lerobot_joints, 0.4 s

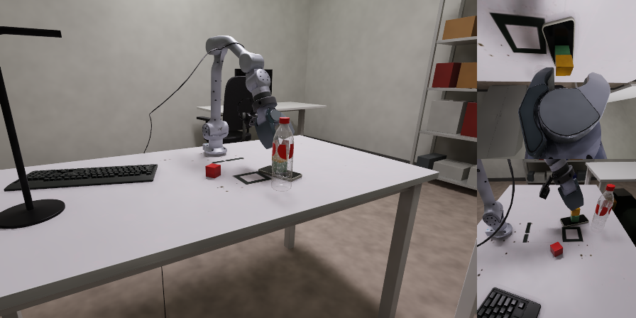R joints 11 93 -60 29 -4 -83, 375 63 120, 47 2 -88, -5 100 0, 72. Camera 1114 -517 334, -83 48 -28, 50 87 0
{"j1.pos": 10.9, "j2.pos": 93.1, "j3.pos": -60.3, "j4.pos": 28.7, "j5.pos": -3.7, "j6.pos": -83.1, "grip.pos": 71}

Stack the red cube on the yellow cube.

{"j1.pos": 7.3, "j2.pos": 93.3, "j3.pos": -60.3, "j4.pos": 30.4, "j5.pos": -4.1, "j6.pos": -80.1, "grip.pos": 71}
